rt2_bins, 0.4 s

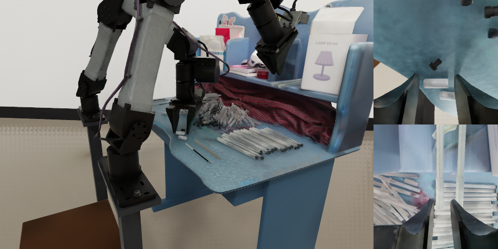R 479 -182 194, 66 1 -75, 0 -100 -1, 19. L 222 -73 14, 0 0 -100, 71 -71 0, 38. Camera -100 -725 291, 43 83 -34, 89 -46 0

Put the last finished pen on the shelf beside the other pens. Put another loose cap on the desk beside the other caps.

0 95 127 119 130 136 102 202 130 138 139 124 124 133 144
